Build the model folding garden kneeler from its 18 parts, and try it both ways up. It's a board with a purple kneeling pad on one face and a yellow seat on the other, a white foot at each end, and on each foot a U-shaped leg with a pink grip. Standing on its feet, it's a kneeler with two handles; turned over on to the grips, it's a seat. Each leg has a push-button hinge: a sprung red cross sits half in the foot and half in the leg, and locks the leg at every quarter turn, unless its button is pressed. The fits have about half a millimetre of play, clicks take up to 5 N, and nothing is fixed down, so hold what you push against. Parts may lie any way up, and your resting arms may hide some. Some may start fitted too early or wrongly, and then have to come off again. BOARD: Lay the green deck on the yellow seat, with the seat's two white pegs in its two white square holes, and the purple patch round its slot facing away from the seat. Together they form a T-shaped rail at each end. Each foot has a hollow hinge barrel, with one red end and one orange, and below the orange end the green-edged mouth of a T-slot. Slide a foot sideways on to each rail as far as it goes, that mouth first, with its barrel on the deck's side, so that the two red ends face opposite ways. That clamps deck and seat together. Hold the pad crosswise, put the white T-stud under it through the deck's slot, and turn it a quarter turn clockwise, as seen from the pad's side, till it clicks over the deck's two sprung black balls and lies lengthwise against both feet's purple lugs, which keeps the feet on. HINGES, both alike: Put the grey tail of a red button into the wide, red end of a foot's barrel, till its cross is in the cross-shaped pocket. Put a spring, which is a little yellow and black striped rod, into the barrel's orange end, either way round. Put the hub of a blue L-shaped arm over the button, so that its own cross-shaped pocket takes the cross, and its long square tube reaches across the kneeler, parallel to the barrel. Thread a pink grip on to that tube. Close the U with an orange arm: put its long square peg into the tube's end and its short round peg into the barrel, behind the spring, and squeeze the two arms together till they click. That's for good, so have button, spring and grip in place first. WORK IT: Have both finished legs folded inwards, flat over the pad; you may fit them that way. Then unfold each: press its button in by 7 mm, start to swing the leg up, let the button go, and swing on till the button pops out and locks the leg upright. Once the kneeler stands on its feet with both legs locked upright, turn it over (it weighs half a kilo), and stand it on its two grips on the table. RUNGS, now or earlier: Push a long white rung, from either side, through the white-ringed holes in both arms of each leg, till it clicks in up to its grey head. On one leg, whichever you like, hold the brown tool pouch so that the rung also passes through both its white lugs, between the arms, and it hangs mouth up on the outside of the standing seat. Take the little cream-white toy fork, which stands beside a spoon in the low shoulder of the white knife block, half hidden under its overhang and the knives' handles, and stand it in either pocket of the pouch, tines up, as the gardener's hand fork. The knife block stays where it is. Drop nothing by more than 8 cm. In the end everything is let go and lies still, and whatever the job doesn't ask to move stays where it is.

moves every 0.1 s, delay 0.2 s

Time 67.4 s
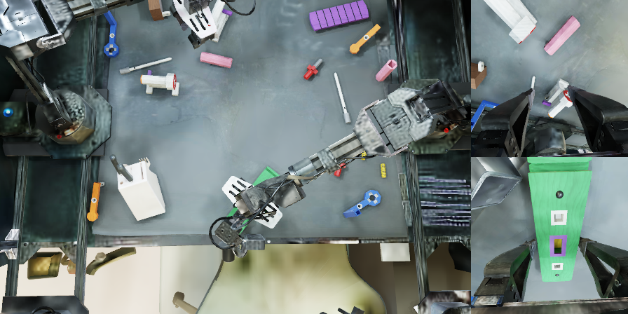C579 R510759271503600505422499562062 L470728370494599491548495412048

L524513497501522496500
L525513496501522496500
L525513496502522496500
L524513496501523496500
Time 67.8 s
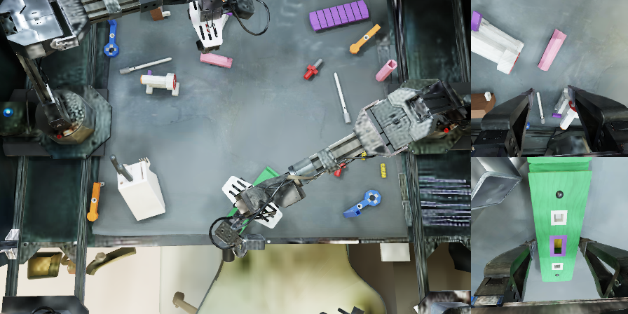C579 R510759271503600505422499562062 L477733370496600494522495403048

L524513496501523496500
L523512496501521496500
L518508497501514497500
L513508497501510498500
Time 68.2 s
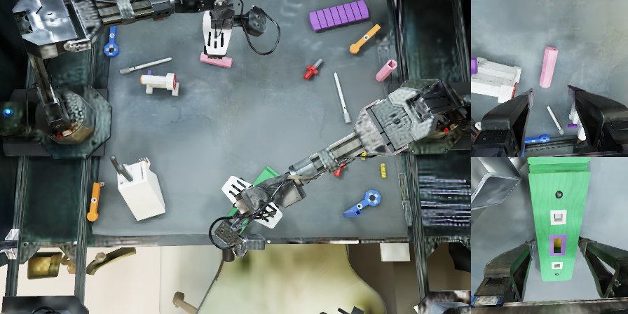C579 R510759271502600505422498562062 L484739369498600496494496400048

L511508498501507498500
L510509498500507498500
L509508498500506498500
L507505498500504498500
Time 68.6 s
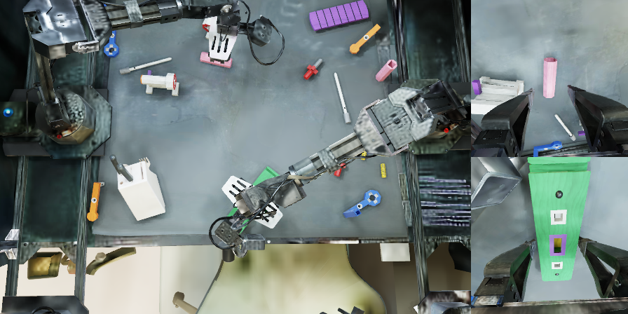C579 R510759271502600505422498562062 L488742369499600497482497402048

L505504498
L504505497
L503507496
L502507496
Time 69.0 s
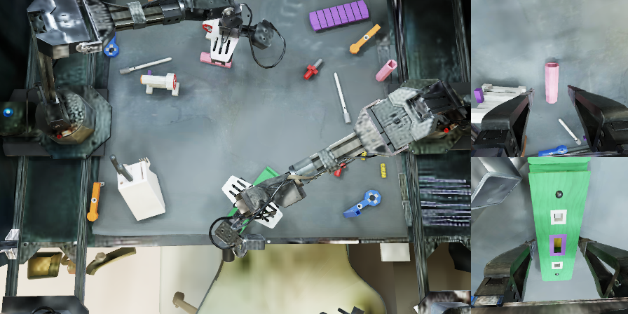C579 R510759271502600505422498562062 L489744369500600497478497402048

L501506496
L500505496
L499504497
L500502496
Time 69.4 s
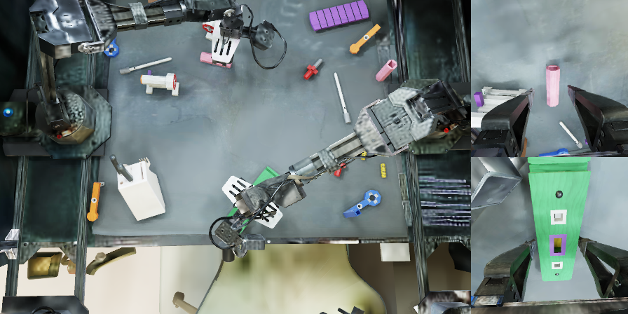C579 R510759271502600505422498562062 L490745369501600498478498402048

L499502496
L499503496
L499502497
hold
hold
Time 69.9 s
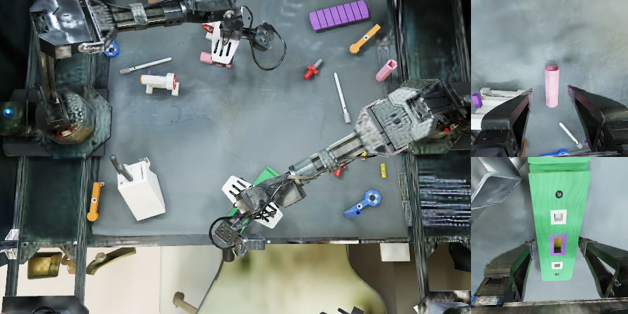C579 R510759271502600505422498562062 L490746369500600497478497403048

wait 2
L501504499
L501508498500501500500
L502514497500502501500
L502517498500502501500
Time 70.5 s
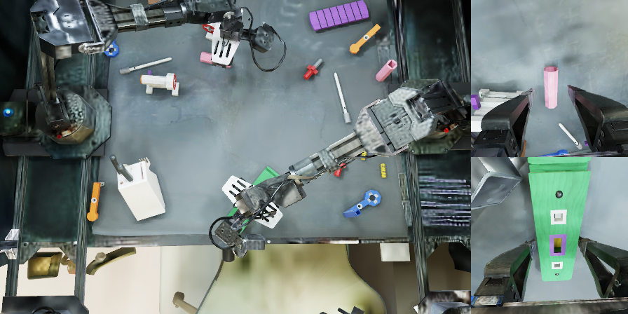C579 R510759271502600505422498562062 L490747368500600497477497403048

L502515499
L501513499500502500500
L500511500
L500510500
